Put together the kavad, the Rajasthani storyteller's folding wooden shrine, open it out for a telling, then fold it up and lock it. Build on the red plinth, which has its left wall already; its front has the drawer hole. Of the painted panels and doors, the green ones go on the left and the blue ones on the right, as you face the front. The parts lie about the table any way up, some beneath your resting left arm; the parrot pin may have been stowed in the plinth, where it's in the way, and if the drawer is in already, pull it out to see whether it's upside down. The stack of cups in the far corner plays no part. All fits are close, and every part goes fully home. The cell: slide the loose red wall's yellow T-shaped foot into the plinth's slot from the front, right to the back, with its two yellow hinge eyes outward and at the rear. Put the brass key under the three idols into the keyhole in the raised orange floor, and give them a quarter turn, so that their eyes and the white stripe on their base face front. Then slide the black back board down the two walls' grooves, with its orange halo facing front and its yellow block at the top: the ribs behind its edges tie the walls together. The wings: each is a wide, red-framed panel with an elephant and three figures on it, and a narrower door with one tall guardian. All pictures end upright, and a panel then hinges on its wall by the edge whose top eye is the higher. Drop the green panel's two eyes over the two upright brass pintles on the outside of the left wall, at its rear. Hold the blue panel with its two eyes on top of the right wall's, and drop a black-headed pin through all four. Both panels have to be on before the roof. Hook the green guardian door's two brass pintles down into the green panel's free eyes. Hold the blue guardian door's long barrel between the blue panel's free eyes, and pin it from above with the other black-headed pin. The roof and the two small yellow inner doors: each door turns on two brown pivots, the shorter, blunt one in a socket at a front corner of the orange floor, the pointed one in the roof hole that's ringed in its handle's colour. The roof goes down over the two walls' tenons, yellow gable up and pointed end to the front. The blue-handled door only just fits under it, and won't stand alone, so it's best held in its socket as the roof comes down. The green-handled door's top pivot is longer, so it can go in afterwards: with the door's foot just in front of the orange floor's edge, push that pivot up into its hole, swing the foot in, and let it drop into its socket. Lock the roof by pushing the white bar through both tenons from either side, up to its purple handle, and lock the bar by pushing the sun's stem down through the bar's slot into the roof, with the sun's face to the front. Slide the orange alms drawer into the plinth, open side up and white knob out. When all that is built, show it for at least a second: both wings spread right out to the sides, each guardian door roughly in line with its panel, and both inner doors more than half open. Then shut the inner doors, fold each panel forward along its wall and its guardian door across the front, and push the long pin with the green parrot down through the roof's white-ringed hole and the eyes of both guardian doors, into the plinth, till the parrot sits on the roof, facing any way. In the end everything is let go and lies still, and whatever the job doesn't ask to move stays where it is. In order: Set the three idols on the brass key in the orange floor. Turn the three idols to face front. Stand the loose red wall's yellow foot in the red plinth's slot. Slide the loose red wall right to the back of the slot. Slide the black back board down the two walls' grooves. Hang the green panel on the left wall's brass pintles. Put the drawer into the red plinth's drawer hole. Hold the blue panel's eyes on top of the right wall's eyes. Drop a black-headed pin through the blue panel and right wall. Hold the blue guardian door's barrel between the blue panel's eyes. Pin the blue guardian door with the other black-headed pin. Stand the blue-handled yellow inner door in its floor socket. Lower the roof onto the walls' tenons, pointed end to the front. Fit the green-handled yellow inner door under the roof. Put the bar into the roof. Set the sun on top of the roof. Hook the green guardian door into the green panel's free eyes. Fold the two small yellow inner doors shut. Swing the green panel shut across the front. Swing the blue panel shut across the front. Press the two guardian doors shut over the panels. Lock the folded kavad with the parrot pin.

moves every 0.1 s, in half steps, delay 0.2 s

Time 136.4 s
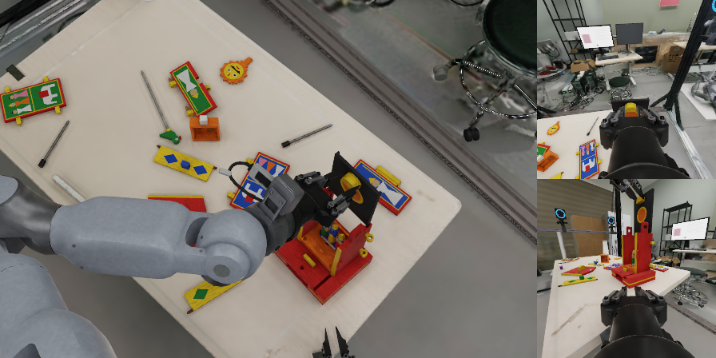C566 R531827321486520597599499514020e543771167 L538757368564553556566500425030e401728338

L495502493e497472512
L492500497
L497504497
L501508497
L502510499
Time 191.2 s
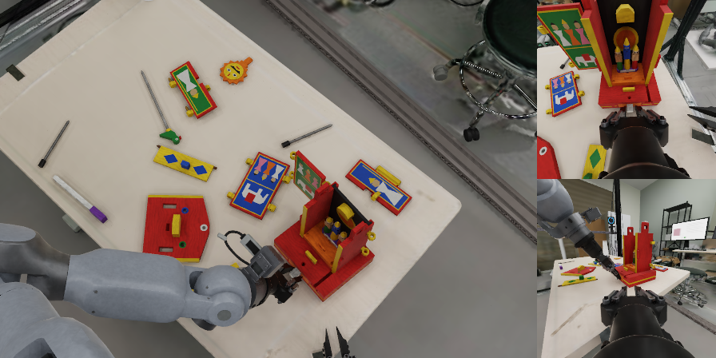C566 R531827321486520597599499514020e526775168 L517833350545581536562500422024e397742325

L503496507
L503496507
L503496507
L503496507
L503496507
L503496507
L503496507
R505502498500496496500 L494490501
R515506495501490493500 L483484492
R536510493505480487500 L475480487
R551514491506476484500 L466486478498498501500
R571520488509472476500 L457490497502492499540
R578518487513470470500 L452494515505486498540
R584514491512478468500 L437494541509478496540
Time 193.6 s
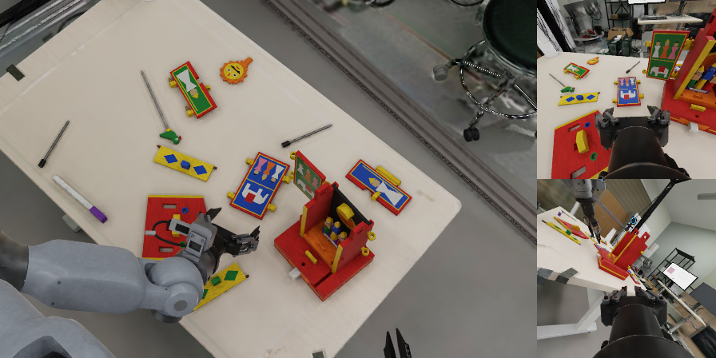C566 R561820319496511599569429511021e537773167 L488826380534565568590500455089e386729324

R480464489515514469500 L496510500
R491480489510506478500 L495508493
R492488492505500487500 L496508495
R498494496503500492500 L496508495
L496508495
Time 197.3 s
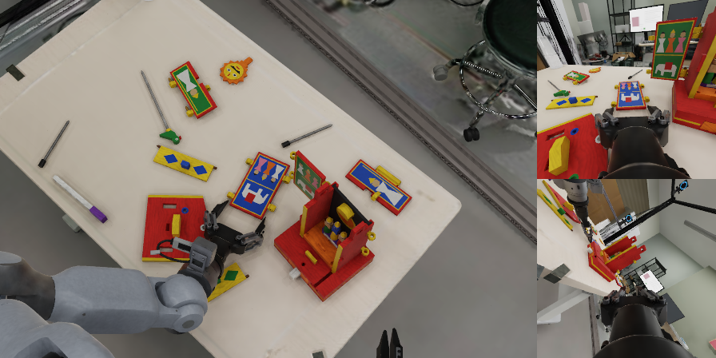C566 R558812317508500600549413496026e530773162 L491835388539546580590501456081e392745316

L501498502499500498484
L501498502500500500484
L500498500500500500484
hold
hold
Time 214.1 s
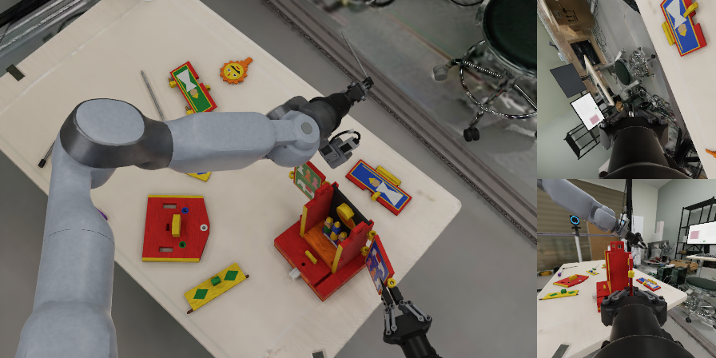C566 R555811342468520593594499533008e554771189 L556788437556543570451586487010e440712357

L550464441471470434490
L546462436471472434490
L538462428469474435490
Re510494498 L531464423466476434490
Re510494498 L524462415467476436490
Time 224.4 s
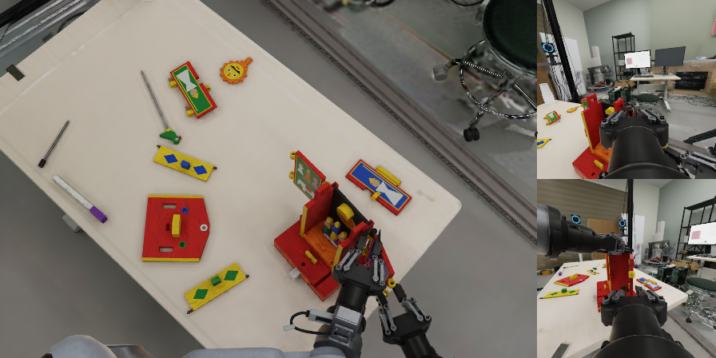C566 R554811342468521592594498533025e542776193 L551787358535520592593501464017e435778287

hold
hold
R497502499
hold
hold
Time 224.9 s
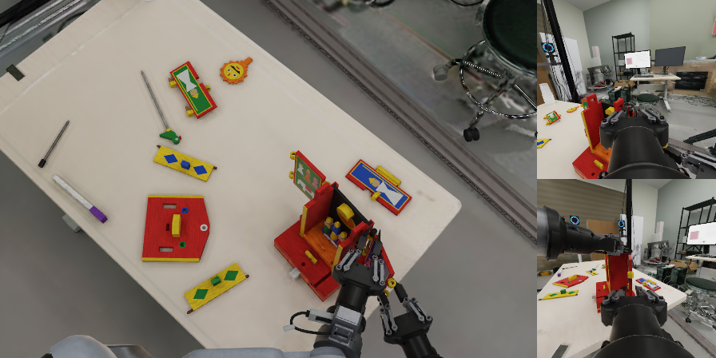C566 R555811342468520593595499533025e536778196 L551787358535520592593501464017e435777289

hold
Le496494530
Le498486560
Le499482572
L504498498e503478571
L504498498e505476570
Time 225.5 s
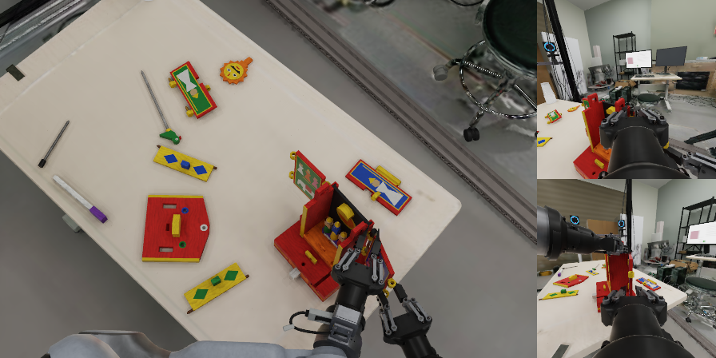C566 R555811342468520593595499533025e536778196 L550787358534520592594501465017e435775297

L503498497e509474570
L505498496e513470569
L505498498e510478548
L505498498
hold
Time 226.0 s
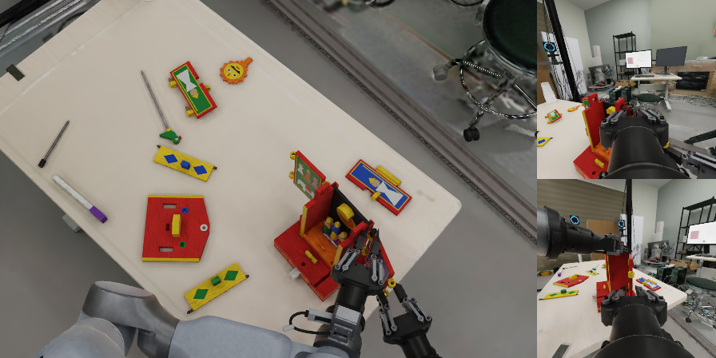C566 R555811342468520593595499533025e536778196 L551786358534520592594501465017e437770311

hold
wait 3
R503498488 L495492493
R508496474 L493482484
R518492457e526492451 L503474481503508501500e478512470
R521488449e532488440 L514470487503516503500e470510472
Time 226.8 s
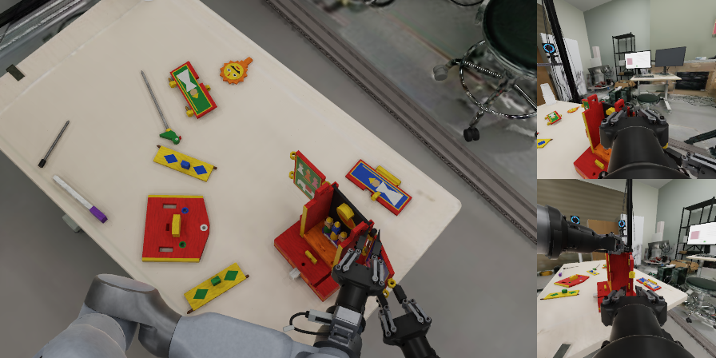C566 R555810339468520593594499533025e536778193 L550785357534520592594502465017e437769313

R516494458499502494500 L523466498507524506500
R508496474501502493500 L537452505512532508500
R508498483506504480500 L550446515519542513500e456460554
R516502486510508467500e503492462 L560440517523550516500e453444571
R513504485511512456500e499492452 L554442533526550519500
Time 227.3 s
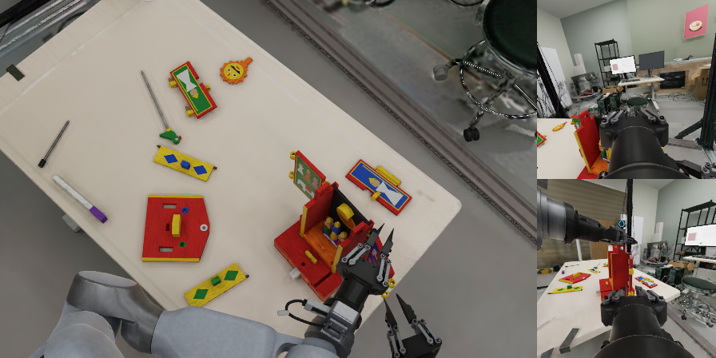C566 R559809331472521594595491531025e539776182 L559776355557516581580513441017e429764318

R512506482511512447500 L555442541529550522500
R506504480513512440500 L554454548531548526500
R510504478511512436500 L550460554534546527500
R507504477509510437500 L542474565537542529500
R511502475509510437500 L533484570538538531500
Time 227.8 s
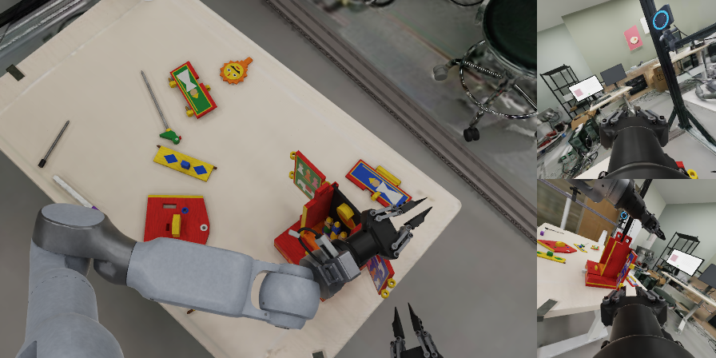C566 R565811327494520598580442517025e536775172 L574765364585515551541544420017e422744338

R510504474509510437500 L525498576540534535500
R507506471509510437500 L520506581540530537500
R509508470507510438500 L511522585540528541500
R510510469506510438500 L505532585544528544500
R510510474503510448500 L494542586543526547500
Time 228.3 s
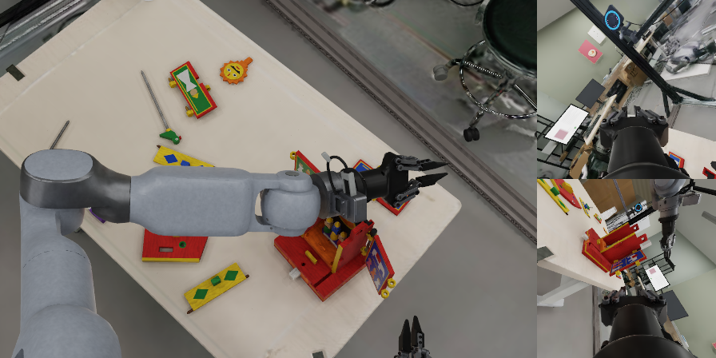C566 R569810321512510599539408505025e532774165 L580766378591528530500573432017e423728349

R505510478504508459500 L489550579542524549500
R502508486501506473500 L484556568542524549500
R502510490499504483500 L481560561539526548500
R501502497500502491500 L478568554535528550500
L476568550533528551500
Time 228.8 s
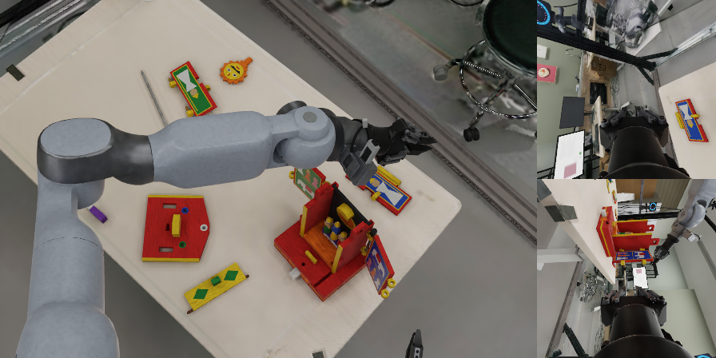C566 R571811315522501598500400501025e531773163 L577780398578559523447581474017e434717355

L474570540532532552540
L473572534531534550540
L472574526528536549540
L471576517525540550528
L474576511523544551517
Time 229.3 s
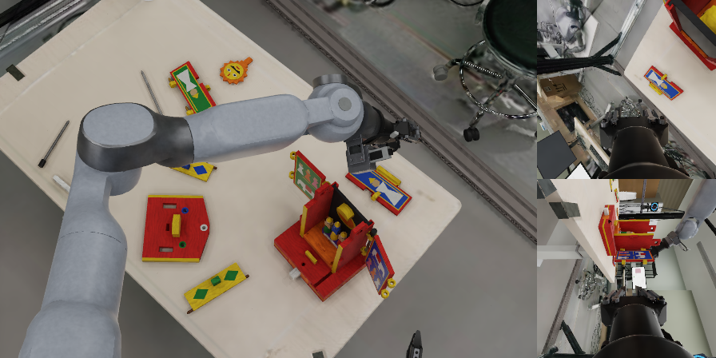C566 R571811315522500598499400501025e530773163 L570796406555580523417554512053e448713357

L476574506522546549507
L481570497519544542500
L483566492516542537500
L490558493512532527500
L498550495508524518500e556496484
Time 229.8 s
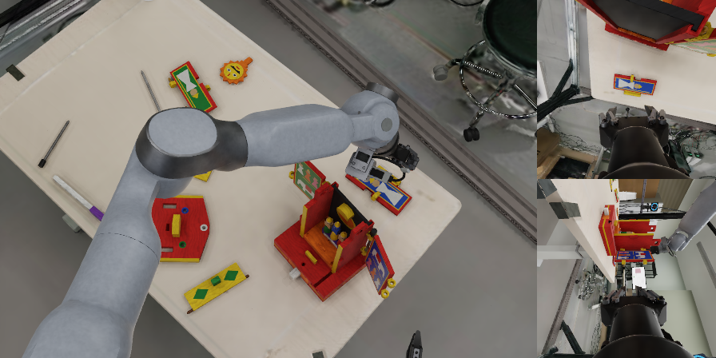C566 R571811315522500598499400501025e530773163 L565816405526594523419508558075e468711355

L499538503504512509500e542494486
L497528512504502505500
L500514511
L500508500
hold
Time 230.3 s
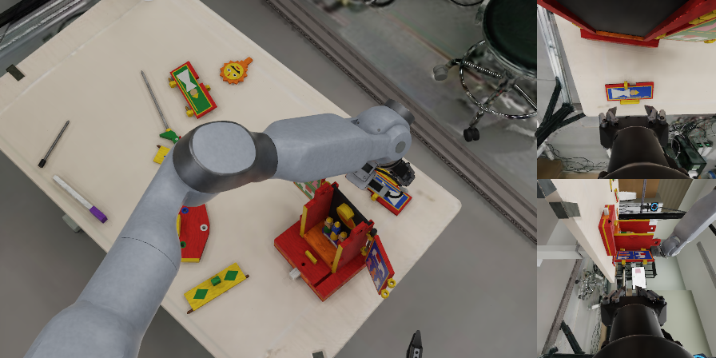C566 R571811315522500598499400501025e530773163 L565825405521595524424500565075e478712351

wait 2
L501514502499502503500
L504528505
L504534509
L501534513499498503500
L501530513e541516473
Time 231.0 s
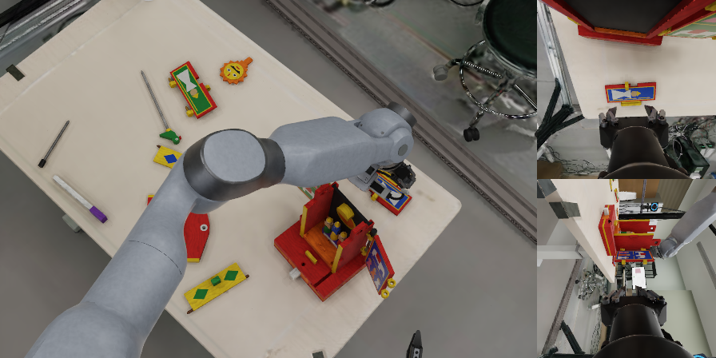C566 R571811315522500598499400501025e530773163 L566829406520595523425500566075e482715349

L503526512e537514475
L497516512
L497512508
L497506503
L498504501
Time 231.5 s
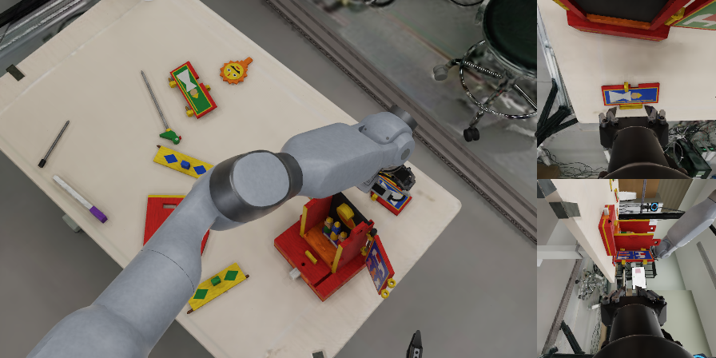C566 R571811315522500598499400501025e530773163 L567834407519595523425500566075e488718344

L499502503500500500469
L499500503500500500469
L500500500500500500478
L499500498500500500484
L500500500500500500484
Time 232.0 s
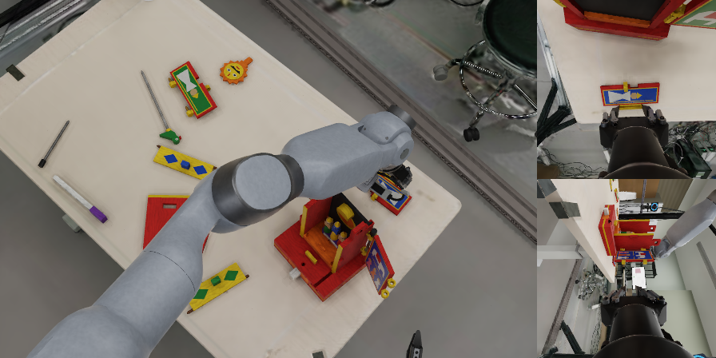C566 R571811315522500598499400501025e530773163 L567835408519595523425500566061e489719344

L500500500500500500484
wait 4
L500488500
L500476500
L505458496
L509452490497498499490
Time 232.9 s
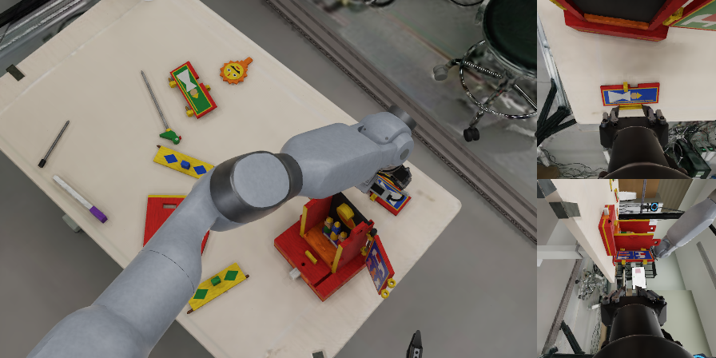C566 R571811315522500598499400501025e530773163 L566833408519596523425499566061e488717345

L517456469496494500490
L521462454496490500490e495462513
L534468424493484499490e503464507
L536470414494480501490
L543474395491476500490
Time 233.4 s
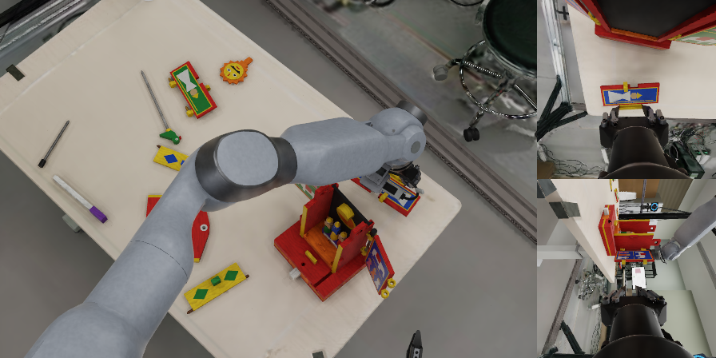C566 R571811315522500598499400501025e530773163 L569824401517596522420501559061e485710349

L550472386491474500490
L548472382494472501490
L547472383496472500490
L539474382498472501490
L533476382498470501490
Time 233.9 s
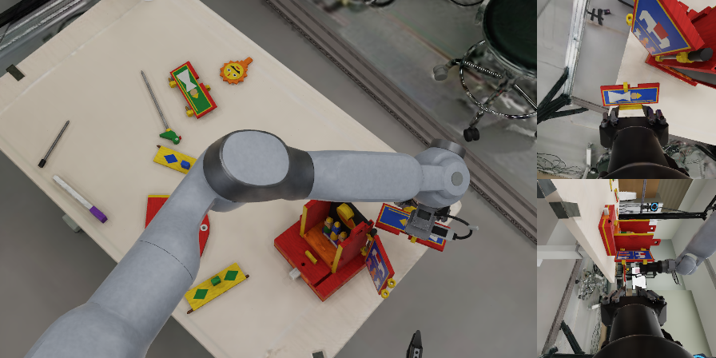C566 R571811315522500598499400501025e530773163 L579817373509597521406502534061e490707346

L522480383500470500490
L512482390503472501490
L502488407503480501490
L498492422502484499490
L491496451500488500490
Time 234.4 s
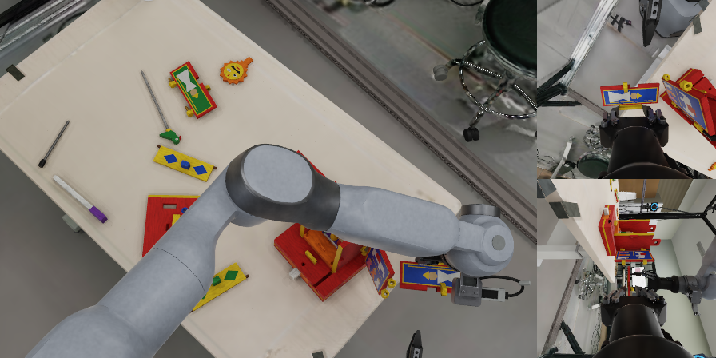C566 R571811315522500598499400501025e530773163 L583812349503597524400500509061e497707342

L495500463500494500490
L497500484e509490496
L500500491e507490497
hold
hold
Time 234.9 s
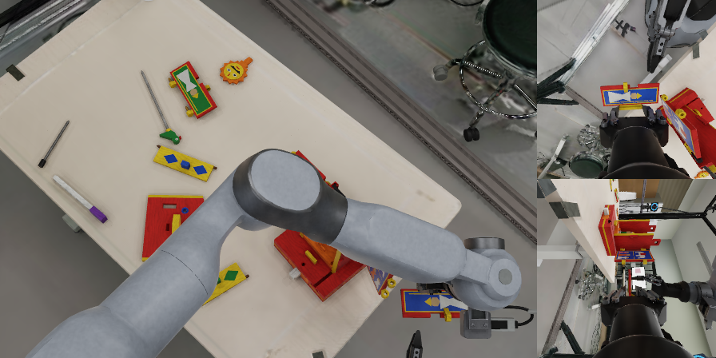C566 R571811315522500598499400501025e531773163 L581812339501597525400500501061e499707340

hold
R502500510
R505500522
R507500530
R507502530
R506502528
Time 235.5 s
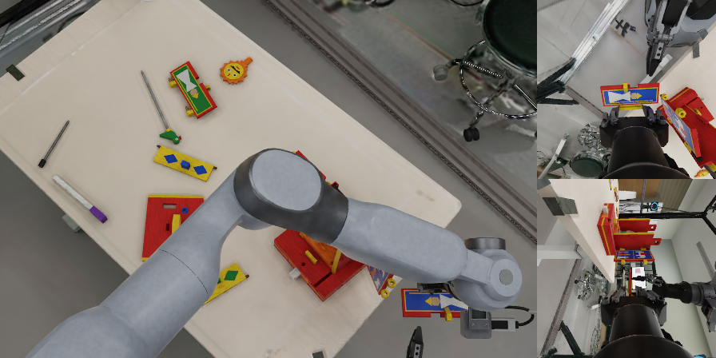C566 R572811319522500597499400500025e531774166 L581812339501597525400500502061e499706340

R506502528500498500500
R505500526
R507502525
R502502519
R502502514
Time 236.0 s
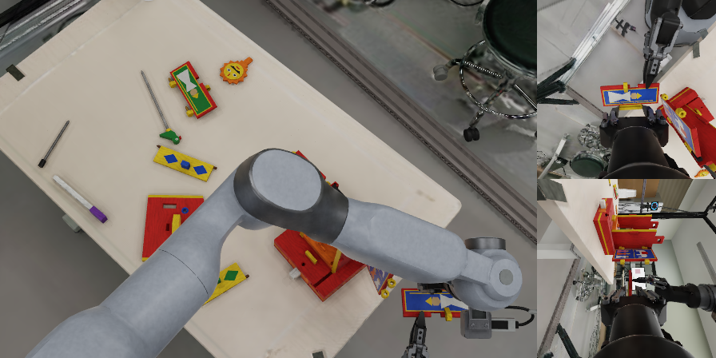C566 R574811326522500598498400500025e533776171 L581812339501597525400500502061e499706340

R501502506e512498503
Re511498500
R498502501498500501475
R498500501500500500475
R500498500500500500485
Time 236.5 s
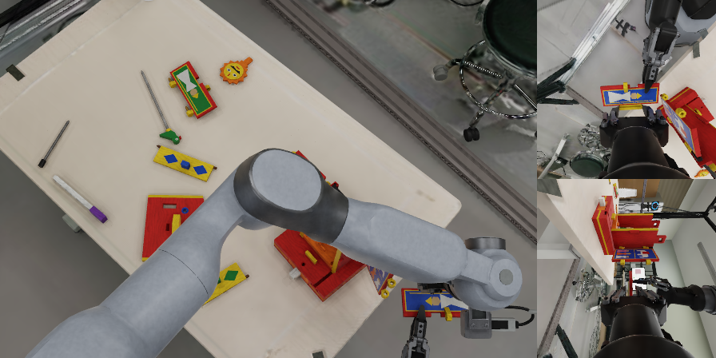C566 R574811327522500598499400501016e534776173 L581812339501597525400500502061e499706340

R500500500500500500493
R498500501500500500493
R498500501500500500493
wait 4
L498500501500500500514
L498500501500500500510
L500500500500500500508
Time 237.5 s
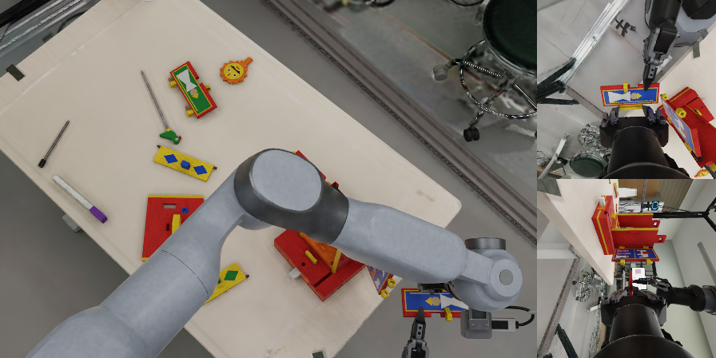C566 R574811327522500598498400500008e534776173 L581812339501597525400500502062e499706340

hold
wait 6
R500498496500498509493 L498488496
R501496493498498516493 L499474492
R505488487497500528493 L499464494
R502484484497500538493 L499464498
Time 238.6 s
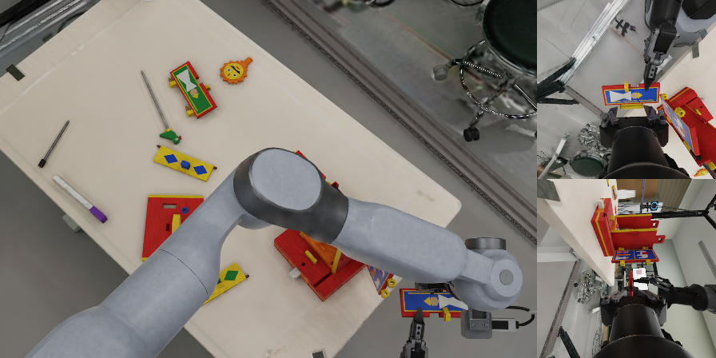C566 R574811327521502598504400501008e534776172 L581809339501597526400500502070e499705341

R498476481499500551493 L490472522500494500460
R496474480496500561493 L484480542499488498460e485472515
R489468481498498564493 L473484571498482496466e471472524
R486466482498500564493 L467484593500478496485
R480470485499500566493 L456488609499472494495
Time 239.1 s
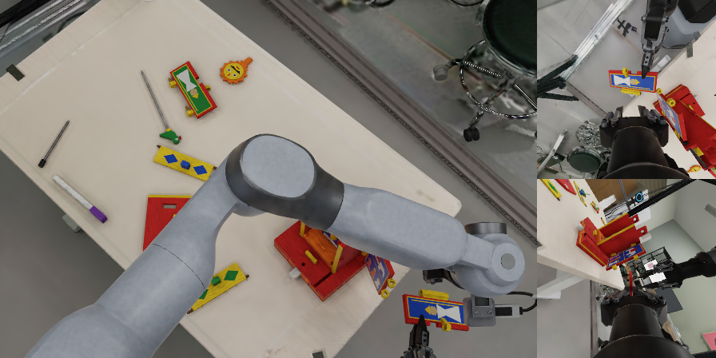C566 R572808322515516598552415506008e530775167 L579803346501597525400502495031e495700345

R473470488500500568493 L454490614497470493500
R471472489500500568493 L449492617496466491500
R468472488502498569493 L448494615495466489500
R474476490503498562493e492500497 L442502611494466487500e434498529
R478482490500500555493e497500497 L438506611494464485500e434500525
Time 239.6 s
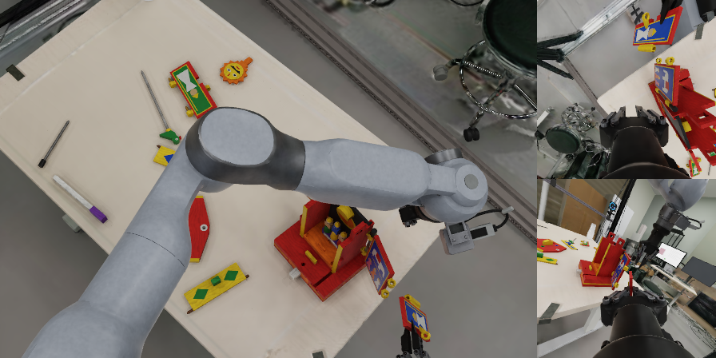C566 R563803319501523597593463508008e526774165 L567801374501597523405508469026e481699352

R482488493499498542493 L431508610494464485500
R486488498501498532493 L427510607491462484500
R493494505502500519493 L423516598488460483500
R497498512500500509493 L420518595488460483500
R500500509 L412522587488458483500
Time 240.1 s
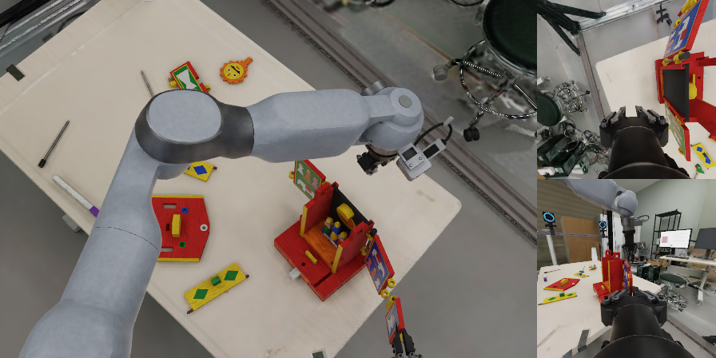C566 R558799318492521598600497509008e525775165 L551803400509598517422517439026e464701357

R500496504e516496497 L408522583486458482500
Re518494492 L400526571486458482500
L396526566486456482500
L396528551484458483500
R503498503 L395528544486460484500
